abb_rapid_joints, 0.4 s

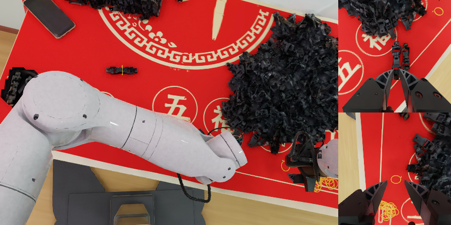R joints -38 17 -7 -111 2 9 46, 179 -482 47, 0 1 -100, 99 -11 0, 46. L joints 19 -104 21 -87 -129 35 57, 217 -229 48, 13 -23 -97, -88 -48 0, 21. Camera 139 -4 851, 25 -13 -96, -3 -99 12
T_ROB_R: MoveAbsJ [-37.7,16.9,-7.2,-110.6,2.4,8.9,45.6], vmax, fine, tool0;
T_ROB_R: g_MoveTo 46.4;
T_ROB_L: MoveAbsJ [18.7,-104.3,20.7,-87.2,-129.0,35.3,57.2], vmax, fine, tool0;
T_ROB_L: g_MoveTo 21.2;

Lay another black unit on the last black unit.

T_ROB_R: MoveAbsJ [-37.9,15.4,-8.1,-109.4,3.2,9.8,44.3], vmax, fine, tool0;
T_ROB_R: g_MoveTo 46.0;
T_ROB_L: MoveAbsJ [19.6,-105.6,20.9,-86.4,-129.0,34.8,57.8], vmax, fine, tool0;
T_ROB_L: g_MoveTo 7.2;
